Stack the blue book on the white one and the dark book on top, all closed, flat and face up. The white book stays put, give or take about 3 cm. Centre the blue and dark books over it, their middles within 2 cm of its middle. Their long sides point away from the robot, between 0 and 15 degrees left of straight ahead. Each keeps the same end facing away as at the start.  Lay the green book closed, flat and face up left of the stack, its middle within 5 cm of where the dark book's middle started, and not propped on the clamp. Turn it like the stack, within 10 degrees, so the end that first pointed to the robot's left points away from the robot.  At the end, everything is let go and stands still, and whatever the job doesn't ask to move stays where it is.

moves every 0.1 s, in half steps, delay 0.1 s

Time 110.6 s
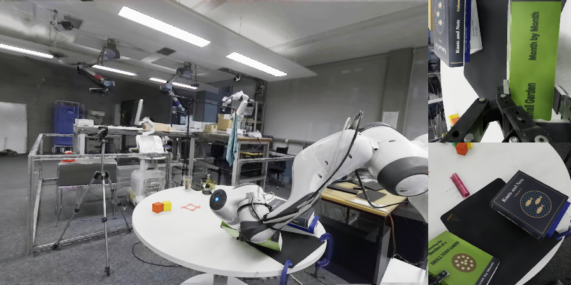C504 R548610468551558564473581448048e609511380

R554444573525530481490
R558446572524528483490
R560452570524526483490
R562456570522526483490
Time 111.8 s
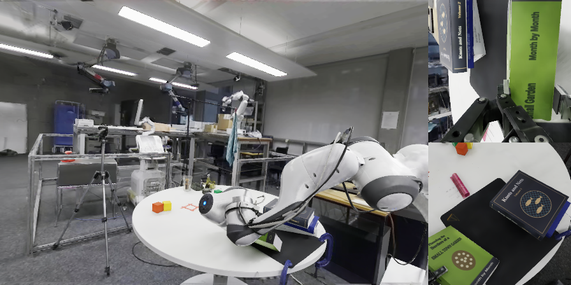C504 R546611471558554561470584454048e605521386

R566458554516518486490
R551458539514512486490
R530456517512506490490
R512458498510500492490
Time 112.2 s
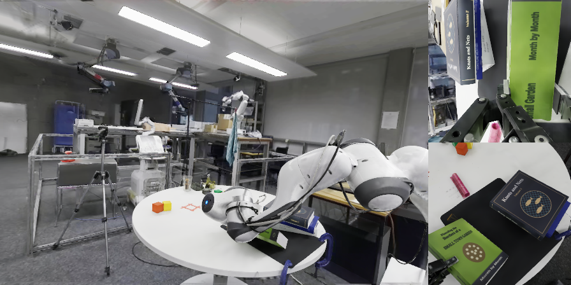C504 R554611479565550557469586460048e604522388

R500464490508498494490
R496472490506496496490
R498484496
R502494504
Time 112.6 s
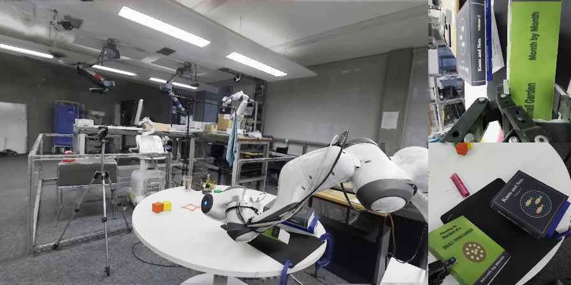C504 R554606477565546560472589463048e605522387

R506498508
R508500508
R506502506
R504502502
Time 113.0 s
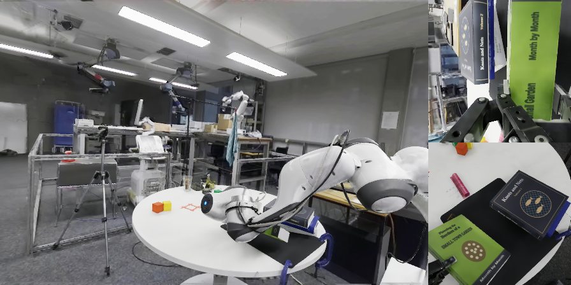C504 R554606478566545560472589464048e605522386

R502504498
R502504494
R500504494
R500504494
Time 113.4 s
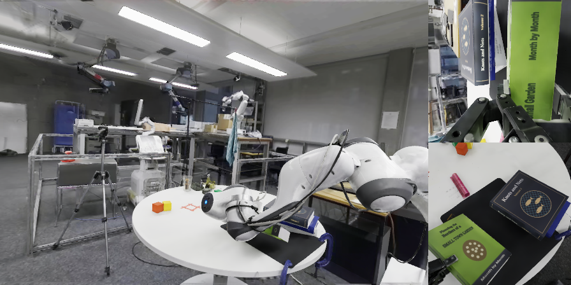C504 R554606478566545560472589463048e605521387

R500502498
R498502500
hold
hold
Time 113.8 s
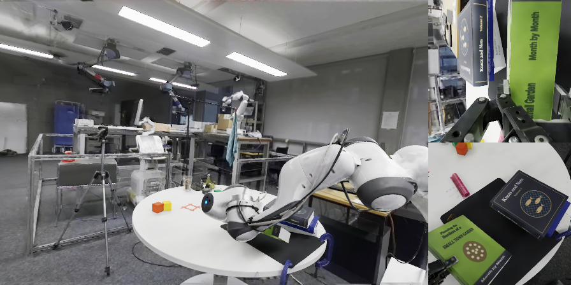C504 R554606478566546560472589463048e605521387

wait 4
R500504502
R502506504
R502516508506502500490
R504524512508502498490
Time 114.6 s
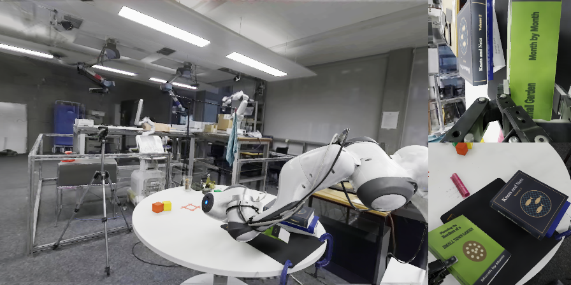C504 R555606478566546560472588463048e605521387

R502534512510502498490
R500540514510500498490
R496544512508500498490
R494544512506500498490
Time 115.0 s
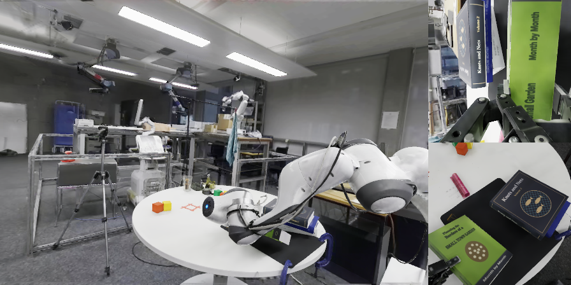C504 R556610479566544561472589465048e604523387

R492542510
R490540510
R488530510
R488522510
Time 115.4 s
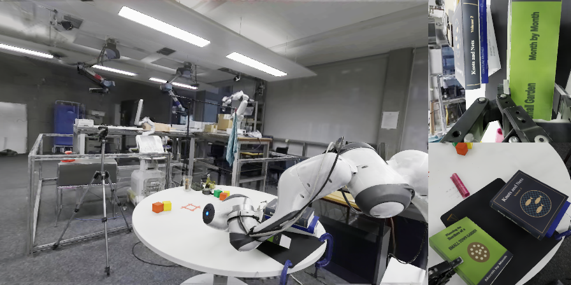C504 R556615479566543561473590465048e604526387

R488516508
R488516508
R490514506
R490514504
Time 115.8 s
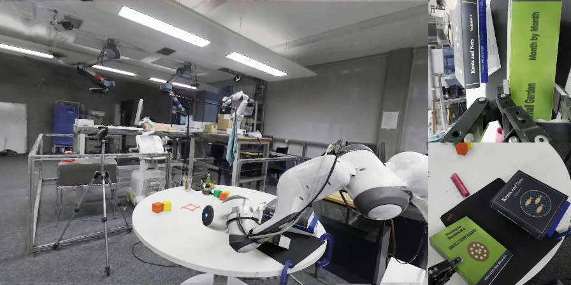C504 R556615480567542561474590467048e603528388

R492512500
R494510500
R496510498
R496508498
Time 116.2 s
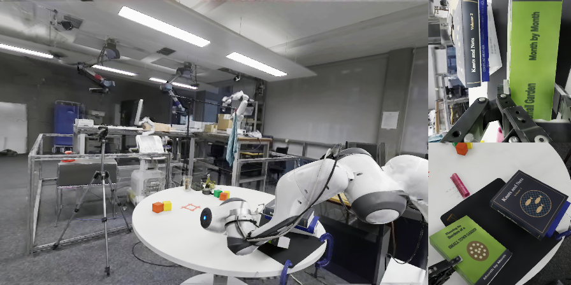C504 R555616480567541562474591468048e603530389

R498508496
R498514494496500504514
R496518492494500506513
R494530490490500506522
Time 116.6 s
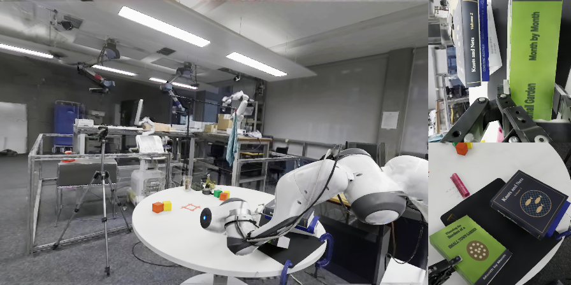C504 R555616480567541562474591468053e603530389

R492542486486498508516
R492548482484498508517
R491548480484498506508
R493546480484498506508
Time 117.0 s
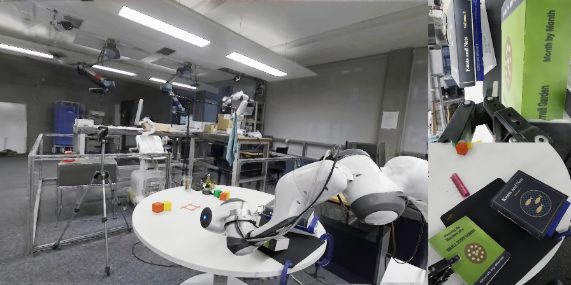C504 R554619480566544561471590466079e603531389

R495538480486498504500
R497534480486500504509
R497536480484500504509
R495538478484500504507
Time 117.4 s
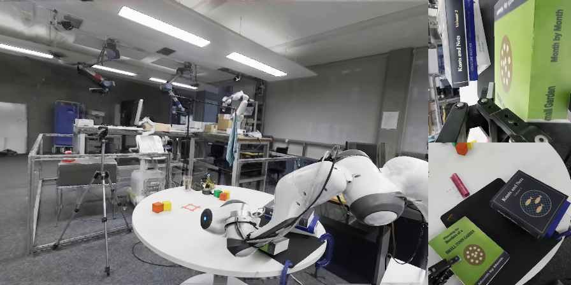C504 R554622480565546560470588464087e603531390

R495540478482498504500
R495534478484498504500
R497528480486498502500
R500522482488498502500
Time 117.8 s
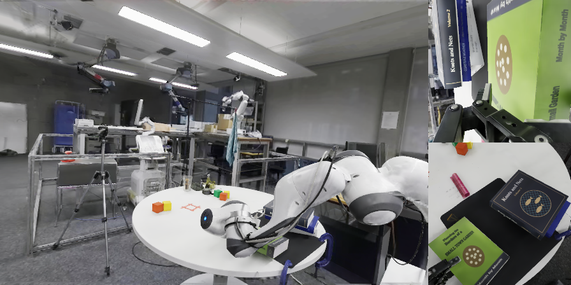C504 R553624479564549559468587462087e603531390

R500520482488498500500
R500520482488500500500
R502518482488500500500
R502516486490500500500
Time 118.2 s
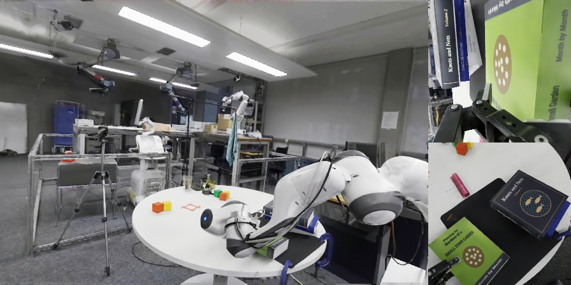C504 R553626479564550559468586461087e603532391

R504510488492500500500
R506502492
R506498494
R506496496
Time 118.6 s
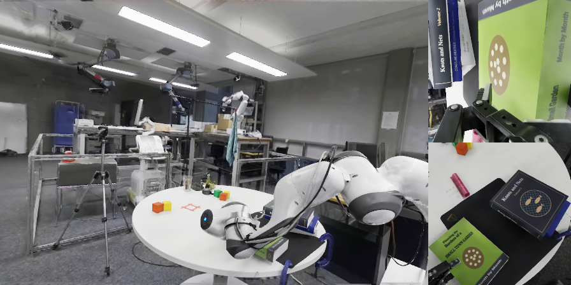C504 R552627478563552558468585458087e602532391

R506494496
R506494496
R508494496
R508496498
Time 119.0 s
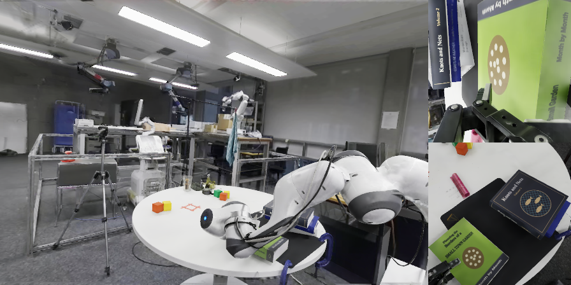C504 R552627477563553557468585457087e603531391

R508496498
R506498498
R506500500
hold
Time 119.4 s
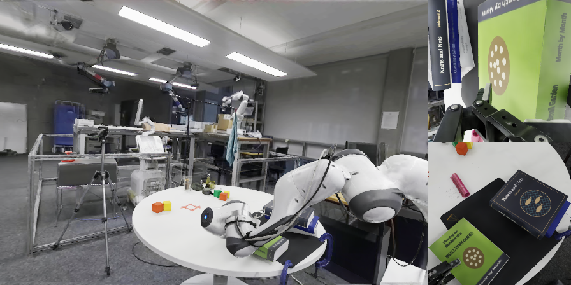C504 R553627477563553556468584457087e603530391

R500498498
R496498496
R490498488
R483498480
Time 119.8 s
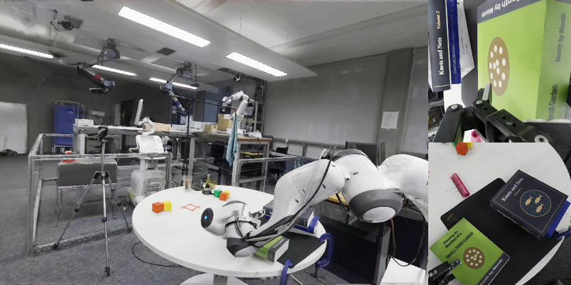C504 R553627477563553556468584457087e603530391

R477496473
R471496469
R465500469
R463514471
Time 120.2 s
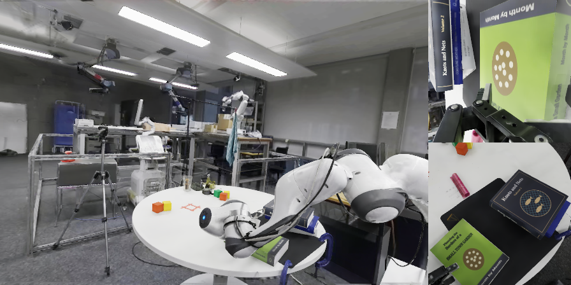C504 R551623472564552556469585457087e603530389

R465516475498494502500
R467514477494490502500
R470494483484480500500
R474474485476470501500
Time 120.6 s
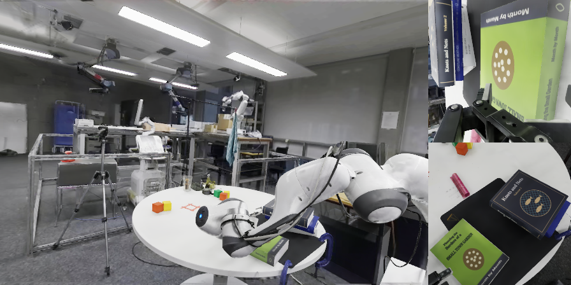C504 R548621468563553557471584454087e604527388

R480458489468464501500
R490450490466460501500
R506456496464458501500
R520468499462456501500
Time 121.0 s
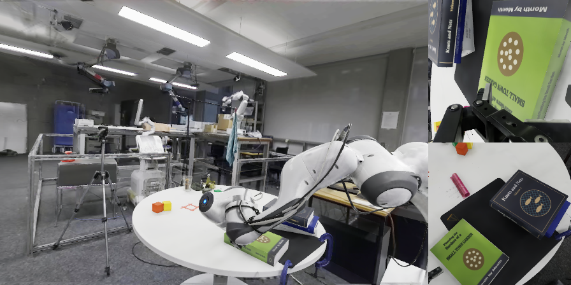C504 R545611468553561558481576437087e607514386

R534482507462456501500
R542492513462456499500
R551500523464458497500
R555506528466458495500
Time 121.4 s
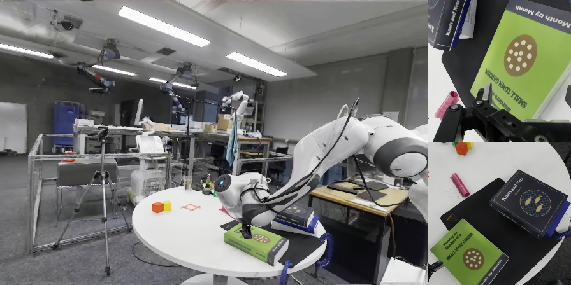C504 R551606470544571555498562422087e615499388

R559514542470456491500
R561520552472456489500
R539520541480468493500
R537522543484470492500
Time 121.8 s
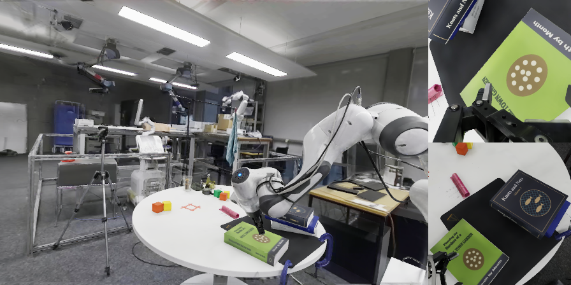C504 R562607476540576552519549415087e621489392

R535524551484466488500
R525522545488472492500e513488538
R533524553488470490500e513488544
R538522561486466488500
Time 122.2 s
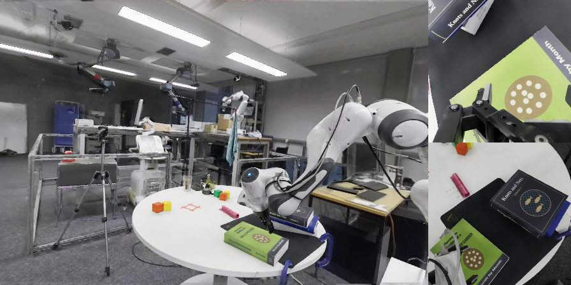C504 R570609482539576552535540415087e624486397

R527518553488472492500
R534520557486472490500
R538520561484468488500
R527518553488472492500
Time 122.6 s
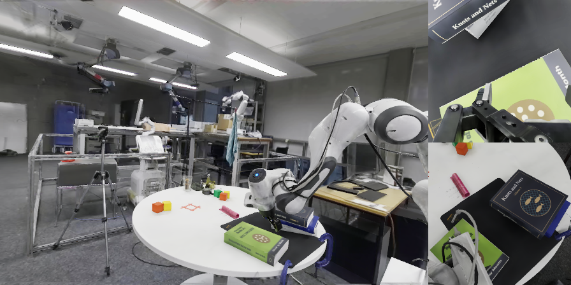C504 R578611489538577551550529419087e627484402

R534520559488470490500
R540520563486468488500
R530518555488474492500
R536520561488472490500
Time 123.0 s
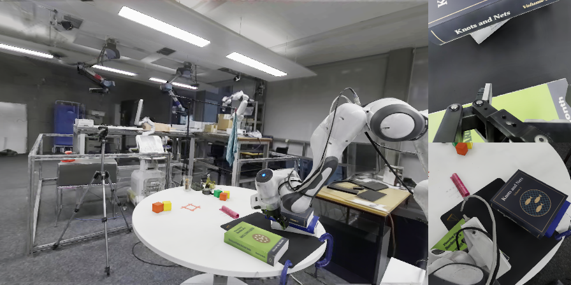C504 R586613496537578550564518425087e629482406

R540520565486468488500
R530518557488472490500
R534522561488472490500
R534524563488472490500
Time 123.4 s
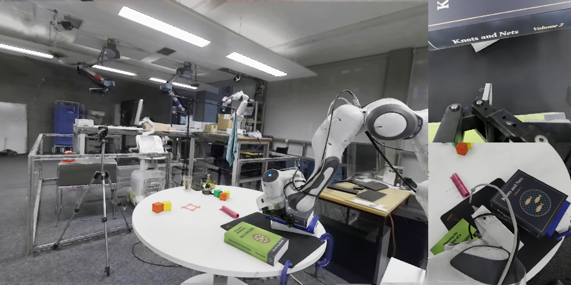C504 R594614502537579549575506434087e630482410

R523524553492478494500
R517530552494484498500
R511536548498488500500
R507540548498490500500
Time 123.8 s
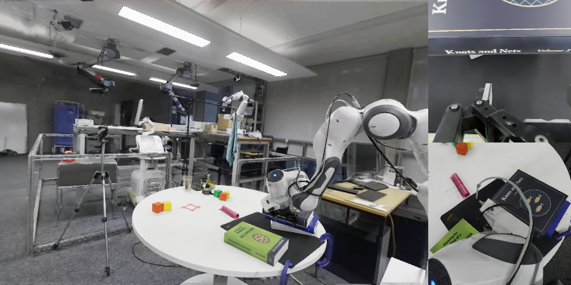C504 R600616507536580548581499441087e631482414

R501538544500494502500
R497540542
R493538542
R491538542504496504500
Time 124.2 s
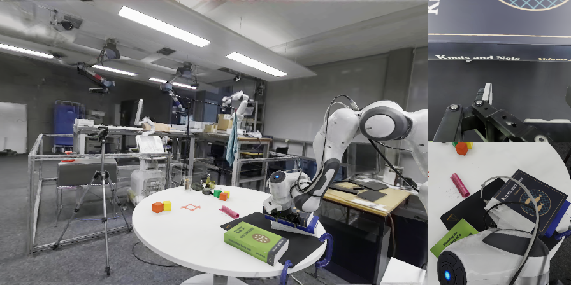C504 R602619509536580548582498442087e631483416

R489538542504496504500
R489536544504498502500
R491536544
R489536546506498504500
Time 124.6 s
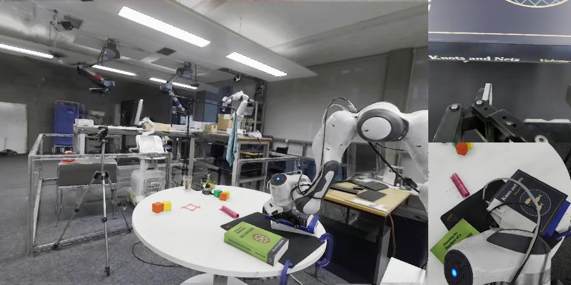C504 R604622510536580547582497443087e630485417

R485532544506498504500
R483526544506498504500
R481522543506498504500
R479518543506498504500
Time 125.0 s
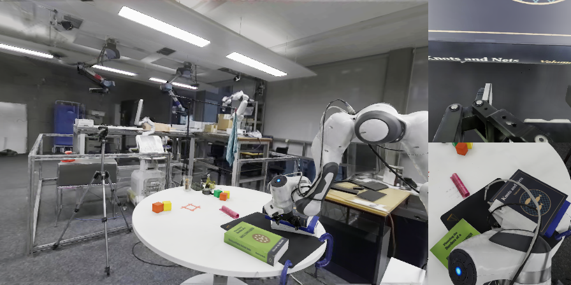C504 R604623510536580547582497443087e629486418

R481518541506500504500
R481518541506500504500
R485520536
R491518524
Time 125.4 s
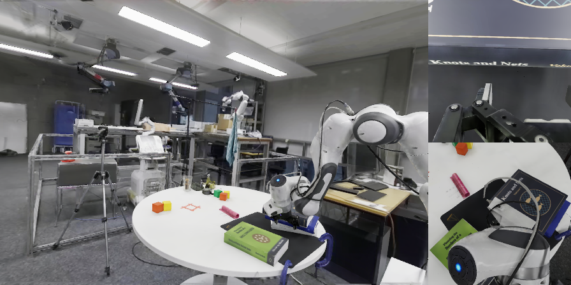C504 R602624514534580549582499443087e628487419

R494514512
R496508502
hold
R500496496
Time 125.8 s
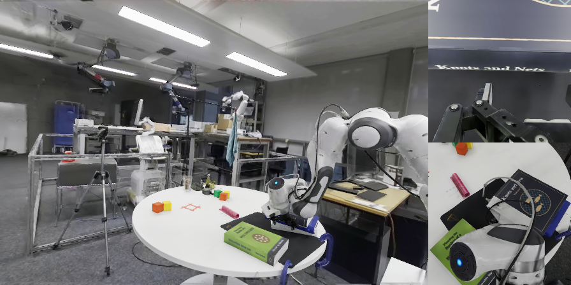C504 R602627516534580550583500443087e626490420

R502494496
R502494496
R502494496
R502494496
R502494496
R502494496
R504494494
R504496494
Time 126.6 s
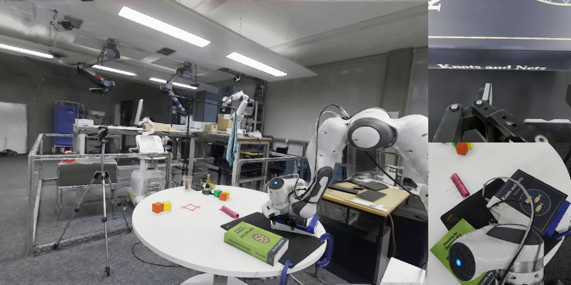C504 R601626516534580550582500443087e626490420

R506498494
R506498494
R506500494
R504500496
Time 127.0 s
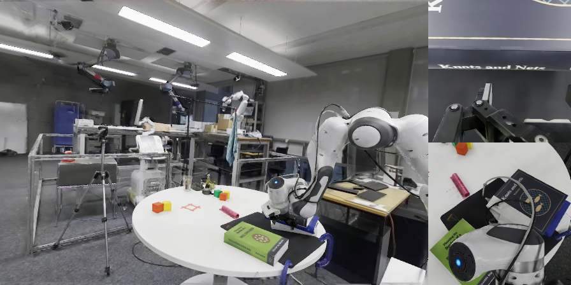C504 R601626516534580550582500443087e626490420

R504500496
hold
hold
hold
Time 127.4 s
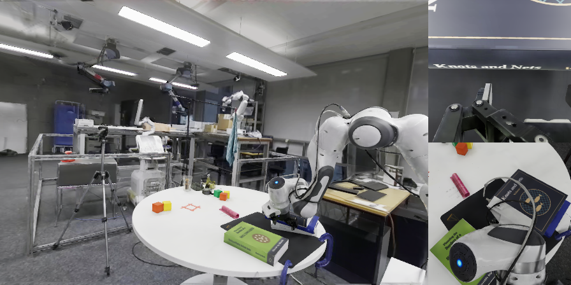C504 R602626515534580549582500443087e626489420

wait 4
R500498506
R498498508
R496498518
R495498526
R495498534
R495500542
R505502544
R513506544
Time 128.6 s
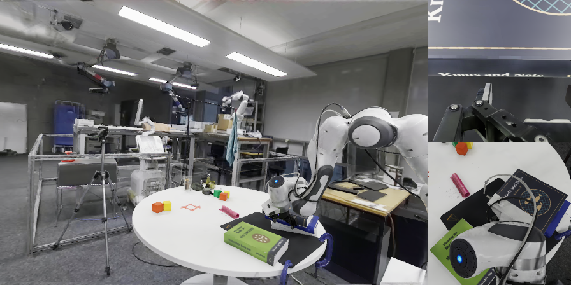C504 R602624518534580550582500442087e627489421

R521510543
R529508549
R538508557
R546506563
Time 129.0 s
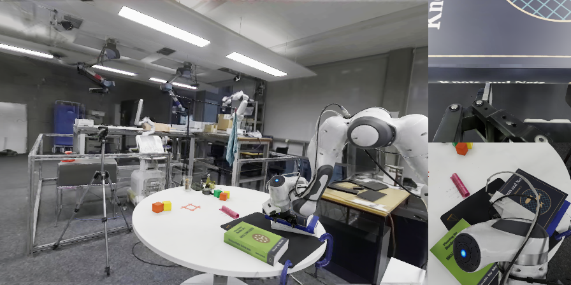C504 R604625520534580549582500443087e628489422

R550506567
R550504569
R546502573502504498500
R542500575504506498500
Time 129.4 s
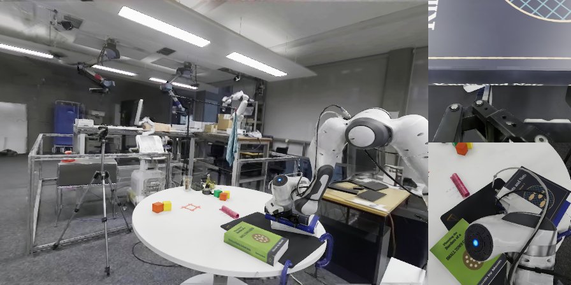C504 R609626524535581548582499442087e629490425

R536500577504508500500
R536500579504510498500
R538500583504510498500
R536500579504510496500
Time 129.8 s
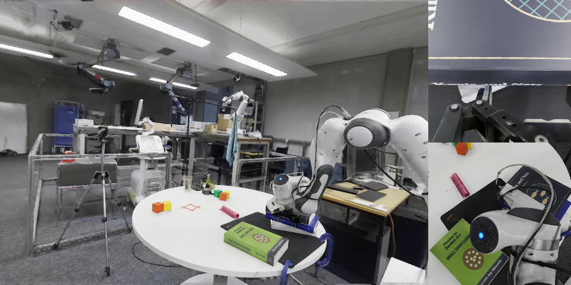C504 R610626527534581547580500441087e629490427

R538500577504508496500
R536500575504508496500
R536500575502508496500
R538502575502508494500
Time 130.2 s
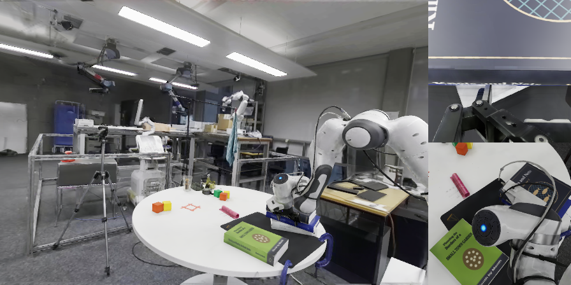C504 R612625529535581547579501439087e630491429

R538502577502508494500
R538502571504508494500
R534502567504506494500
R532502561504506494500
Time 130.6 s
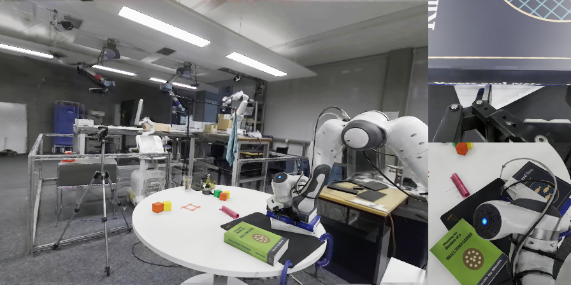C504 R613625531536581546578501438087e630492430

R532502559504504494500
R532502557504504494500
R532502557502504494500
R530502557502504494500
R530502555502504496500
R530502555502504496500
R530502555502504496500
R529502553504504494500
R529502553504504494500
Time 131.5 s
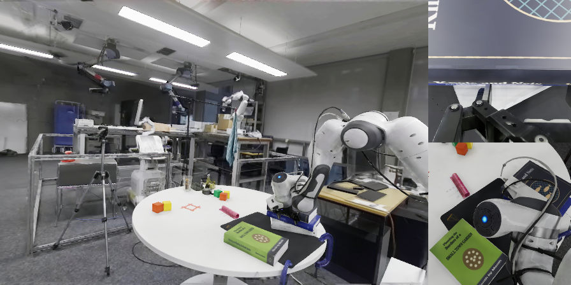C504 R613625532536581546578500437087e630492430

R529502553504504494500
R523502545504504496500
R519502537502504496500
R506502516502504496500
R492502494502504496500
R483480480500500496500
R473460471498496500500
R473426471492490504500
R483400474486484506500
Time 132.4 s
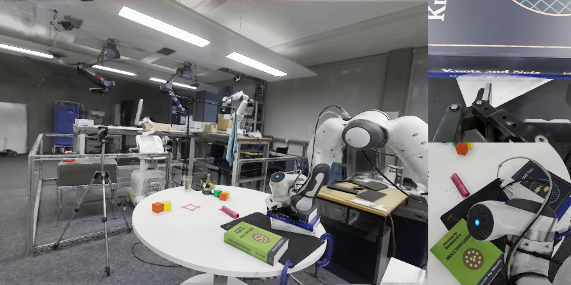C504 R609621529537581546579499439087e632488428

R496386482480480509500
R500382484478478511500
R506406510476478511500
R513430534474476511500
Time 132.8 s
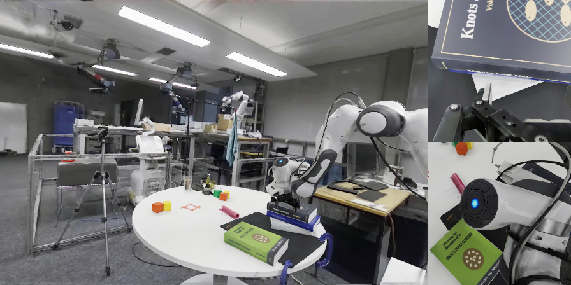C504 R608603530530585544585498448087e641479425

R518466560476478511500
R520494579478480509500
R515508594482480508500
R500516574488486506500
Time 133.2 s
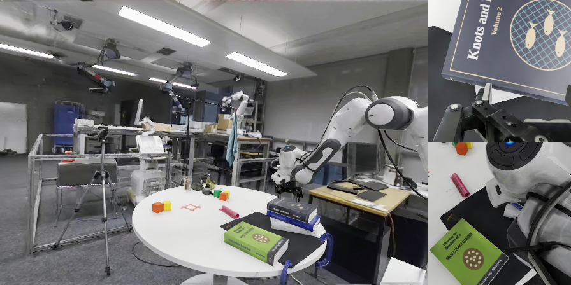C504 R613596538522590537590496457087e649476428

R494522582490486506500
R492528590488484506500
R495530604486482508500
R498528588490488506500
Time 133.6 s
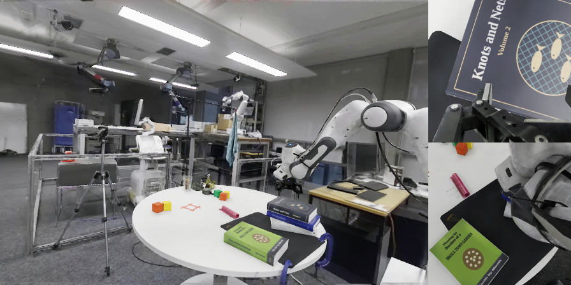C504 R615596547517592534593496464087e651479435

R501528592490488506500
R499530594488486506500
R501528606486484506500
R498528588488488506500
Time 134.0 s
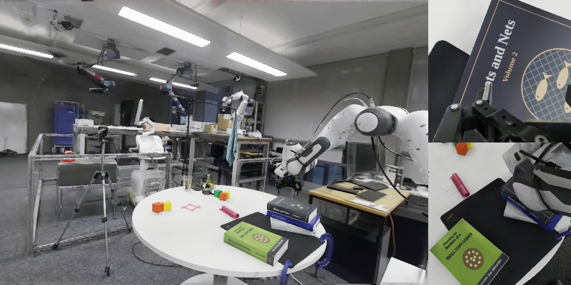C504 R618596558514594531595496470087e653483442

R501530594488486506500
R499534596486484508500
R499534608484484510500
R496534590488488508500
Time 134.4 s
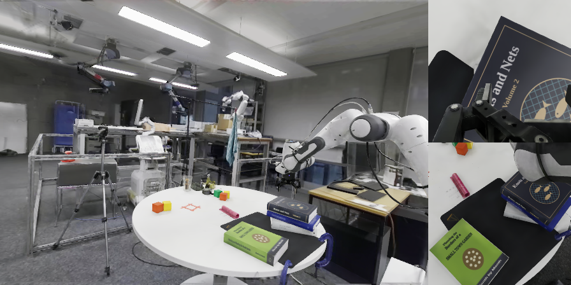C504 R621596569511596526597495477087e655490450

R499536596488488510500
R497540598488484510500
R497540604486484510500
R499554598488486510500
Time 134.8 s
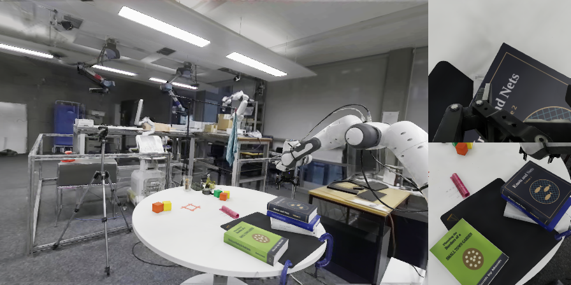C504 R624596580508597521598495483087e657499458

R496568590490486512500e522654581
R488586564492490512500e520632565
R487590544496494510500
R493584530498496506500
